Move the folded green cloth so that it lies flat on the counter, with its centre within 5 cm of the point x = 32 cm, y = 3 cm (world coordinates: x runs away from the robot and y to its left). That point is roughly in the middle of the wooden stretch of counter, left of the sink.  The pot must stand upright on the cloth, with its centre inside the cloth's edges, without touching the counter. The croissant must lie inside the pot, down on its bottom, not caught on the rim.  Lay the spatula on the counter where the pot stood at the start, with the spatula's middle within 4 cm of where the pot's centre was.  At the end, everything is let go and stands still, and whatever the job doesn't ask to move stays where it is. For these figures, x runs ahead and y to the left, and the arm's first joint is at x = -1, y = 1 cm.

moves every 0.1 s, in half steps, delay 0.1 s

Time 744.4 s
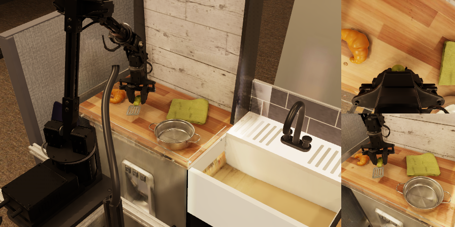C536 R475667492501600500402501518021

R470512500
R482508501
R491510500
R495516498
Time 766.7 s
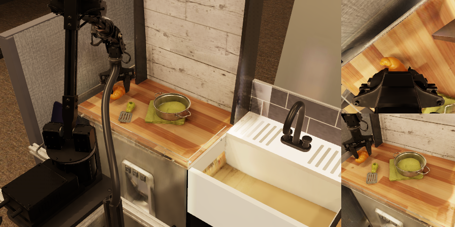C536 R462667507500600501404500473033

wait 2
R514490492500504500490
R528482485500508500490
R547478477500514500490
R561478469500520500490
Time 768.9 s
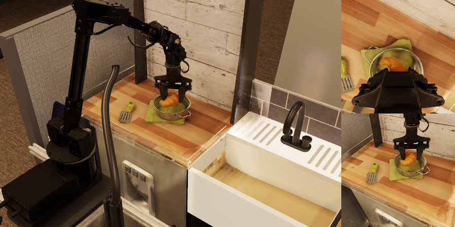C536 R501663487502600502402501522033

R500526496
R501524497
R503524496
R502524495
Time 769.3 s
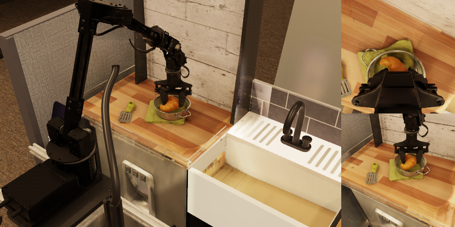C536 R501666487502600502403501523033

R500520496498504501490
R501516497498504501514
R502510499500502500512
R501508497500502500509
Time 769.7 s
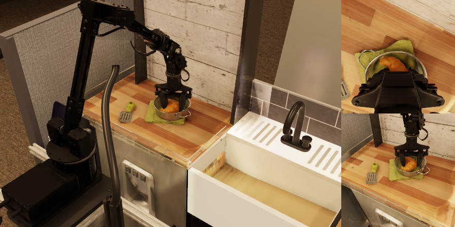C536 R501668487502600501403501524043

R501508497
R501508497
R501508497
R499506498
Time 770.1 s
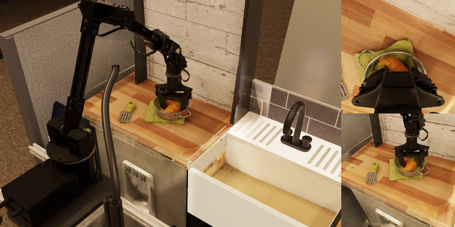C536 R501668487502600502403501524043

R500504500
hold
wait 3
R507466508504500498500
R513432516509500495500
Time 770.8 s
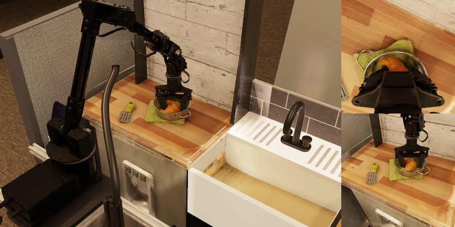C536 R500669486501600501403501524043

R491434512505500497500
R472442511504498498500
R449472507498498501500
R433490511496496502500
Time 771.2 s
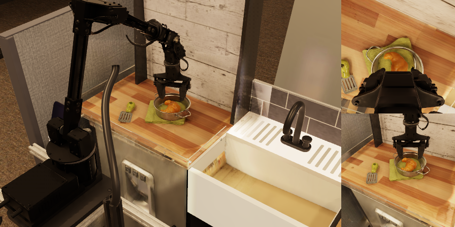C536 R498659488503600503404502527043

R428500509496492502500
R429504511499492503500
R431502512
R438502515
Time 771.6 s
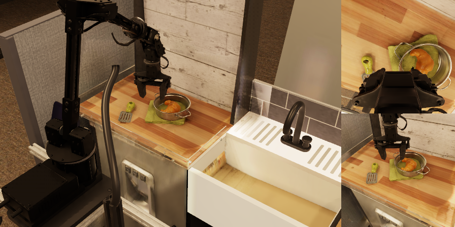C536 R484661489500600500403500524043

R458498511
R464502508
R465506510
R464508508500496500500
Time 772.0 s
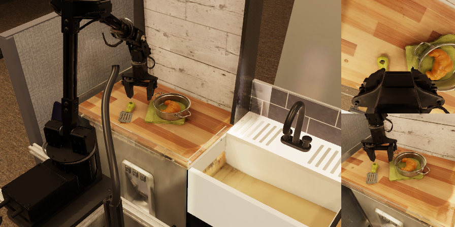C536 R477662491501600500403501524043

R470506507
R480510504
R488512502
R489512501
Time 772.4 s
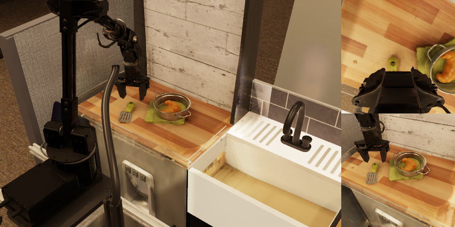C536 R473663492501600502403501523043

R489514501
R488514502
R488514502
R489510501
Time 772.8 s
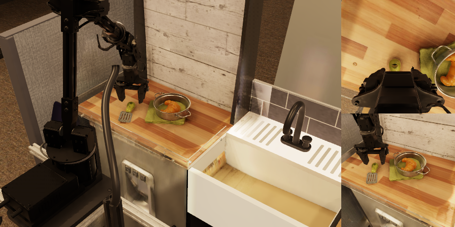C536 R472666493501600502403501523043

R493504499
R496500500
R496500500
R496500500
R496500500
R496500500
hold
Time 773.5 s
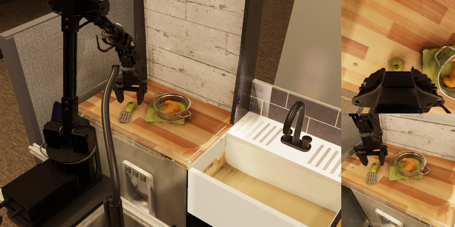C536 R471667493501600501402501522043

hold
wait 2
R498510501
R497520499
R498524496
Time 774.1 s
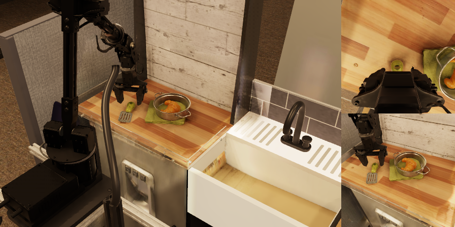C536 R471668493501600502402501522043

R498522496
R499516498
R499514498
R499508498500498500460
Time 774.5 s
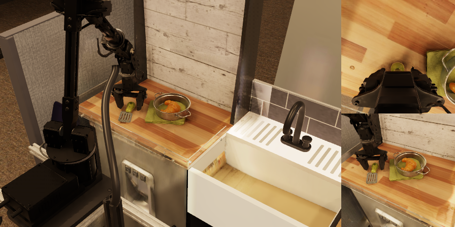C536 R471672493501600502402501522043

R500504500500498500460
R500502500500500500472
R500500500500500500480
R500500500500500500480
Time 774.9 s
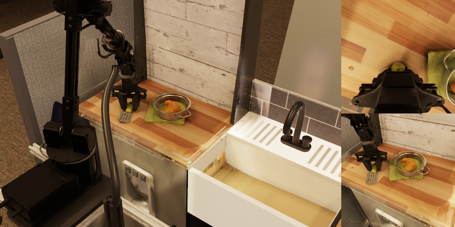C536 R471672492501600502402501521021

R500502500500500500481
R500488500
R500474500
R500466500
R501462502
R500472504
R499486503
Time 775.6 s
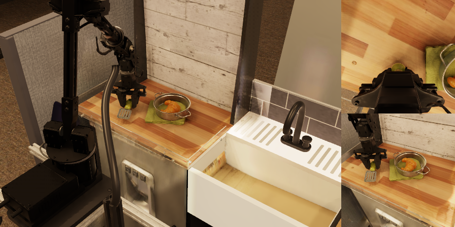C536 R471668491501600500402501522021

R501492502
R500492500
R500492500
R501496502
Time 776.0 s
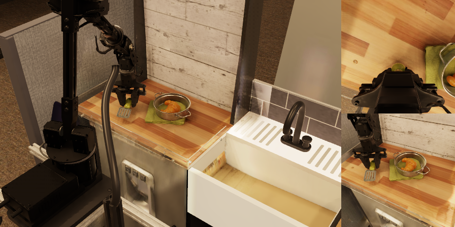C536 R470667491501600500402501521021

hold
hold
R510486493500498500490
R518476483500496500490
R533472473502492499490
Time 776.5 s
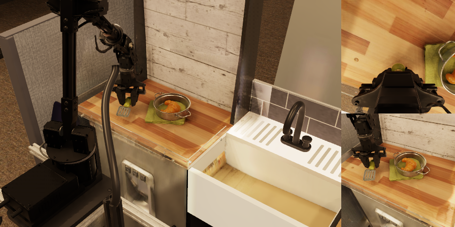C536 R471665491501600500402501520021

R548472463502492499490
R553476455500494500490
R552480454500494500490
R552484454500494500490
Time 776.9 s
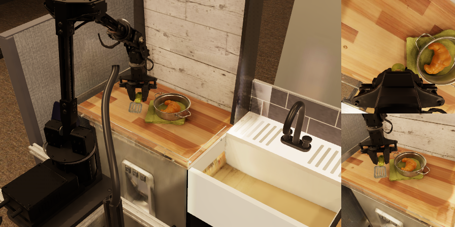C536 R480659484501600502401501513021

R552484454500494500490
R549486453498492501490
R551486452498492501490
R551496452500494500490
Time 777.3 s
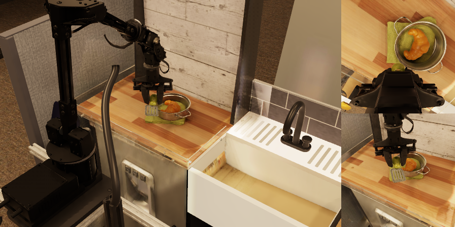C536 R490656475501600501400501505021

R554504453500494500490
R547522456500494500490
R541538462500494500490
R523530476
